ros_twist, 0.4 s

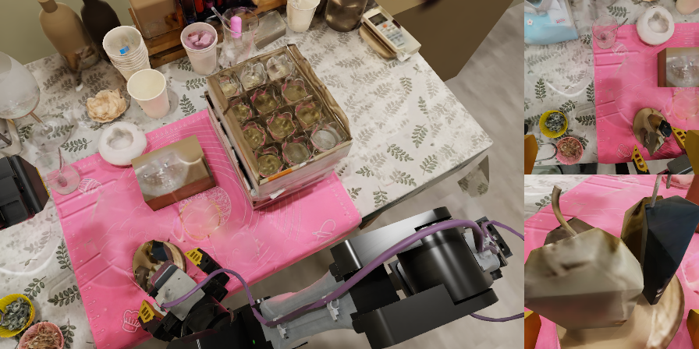R 172 198 13, 82 39 -41, 44 -90 2, 93. L 272 313 291, 43 -1 -90, 0 -100 1, 93. Camera 30 89 685, 35 -16 -92, -42 -91 0

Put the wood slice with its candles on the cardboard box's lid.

right_twist: {linear: {x: 0.022, y: 0.003, z: -0.001}, angular: {x: -0.01, y: 0.00, z: -0.04}}
right_gripper: {position: 0.093}
left_twist: {linear: {x: 0.000, y: 0.000, z: 0.000}, angular: {x: 0.00, y: 0.00, z: 0.00}}
left_gripper: {position: 0.093}
